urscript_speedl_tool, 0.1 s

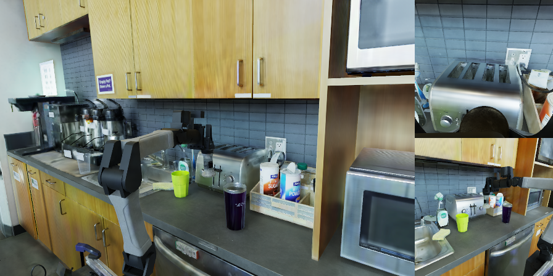R -9 233 1045, 53 17 83, 84 -3 -54, 54. Camera 503, -1 18 98, 100 3 0

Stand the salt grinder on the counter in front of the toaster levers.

speedl(in_tool([-0.123, -0.067, 0.027, 0.04, -0.02, 0.00]), a=5)
rq_move(210)
